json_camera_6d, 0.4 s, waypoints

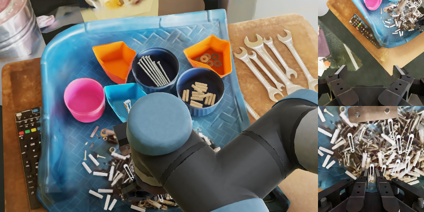R 0 154 713, 0 47 88, 93 -32 17, 12. L -263 24 482, 0 47 88, 86 44 -24, 85. Camera 742, 0 -47 -88
{"right": {"position": [0.000, 0.154, 0.713], "rotation": [-0.362, -0.822, 0.440, 0.932, -0.320, 0.169], "gripper": 0.012}, "left": {"position": [-0.263, 0.024, 0.482], "rotation": [0.503, -0.762, 0.407, 0.864, 0.443, -0.239], "gripper": 0.085}}

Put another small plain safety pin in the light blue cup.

{"right": {"position": [0.000, 0.151, 0.708], "rotation": [-0.369, -0.818, 0.440, 0.929, -0.327, 0.172], "gripper": 0.000}, "left": {"position": [-0.263, 0.024, 0.482], "rotation": [0.503, -0.762, 0.407, 0.864, 0.443, -0.239], "gripper": 0.085}}
